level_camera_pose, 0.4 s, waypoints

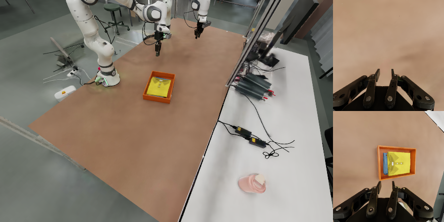R -45 649 1054, -7 93 -37, -16 -37 -91, 40. L 381 709 1530, 0 100 1, -73 0 -69, 40. Camera 877, 4 81 58, 100 -5 0
R489662513493593463484463409040 L595677633500600501427500431040

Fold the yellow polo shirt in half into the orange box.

R488662513493593464484463408040 L596677632500600501427500432040
